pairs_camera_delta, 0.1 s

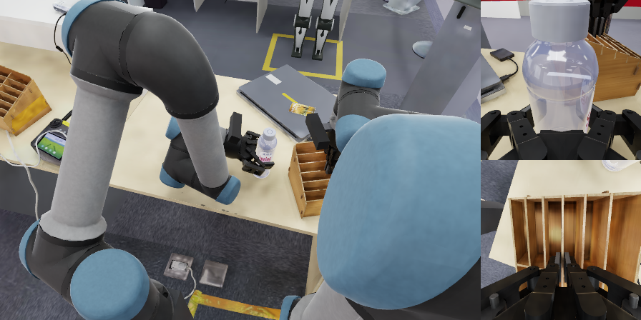R 236 18 808, 0 63 77, -14 -77 63, 3. L 89 -5 894, 91 30 30, -5 77 -64, 41. Camera 753, 0 -64 -77

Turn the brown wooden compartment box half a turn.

R: position x=+0 y=-2 z=-4 rotation rx=-0.1 ry=+0.0 rz=+0.0 grip=-3 | L: grip=-39
